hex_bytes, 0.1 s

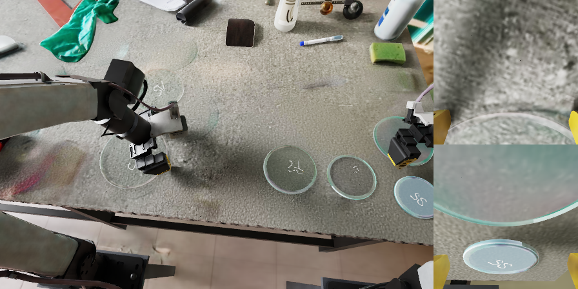R 427 519 206, -2 93 -36, 100 1 -5, 93. L -154 542 273, 34 94 7, 24 -2 -97, 93. Camera 556, -4 89 45, 100 4 0

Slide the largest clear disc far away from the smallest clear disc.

80080080080080080001279C8037D97F080084500E
